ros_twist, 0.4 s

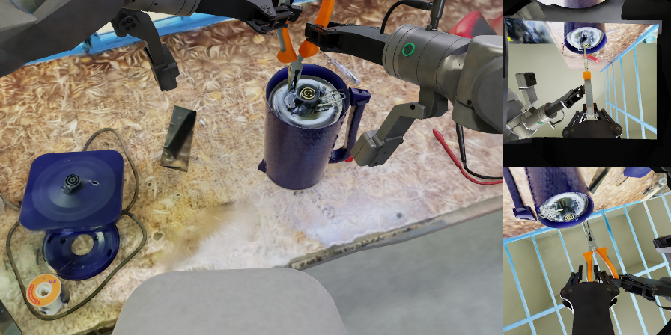R 502 -99 357, 74 49 -45, -40 87 28, 27. L 489 -50 404, 37 -81 -46, 91 42 0, 15. Camera 19 6 803, 52 -2 -85, 0 -100 3

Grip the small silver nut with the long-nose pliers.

right_twist: {linear: {x: -0.040, y: -0.025, z: 0.023}, angular: {x: 0.00, y: 0.00, z: 0.00}}
right_gripper: {position: 0.028}
left_twist: {linear: {x: 0.000, y: 0.000, z: 0.000}, angular: {x: -0.01, y: 0.00, z: 0.00}}
left_gripper: {position: 0.000}
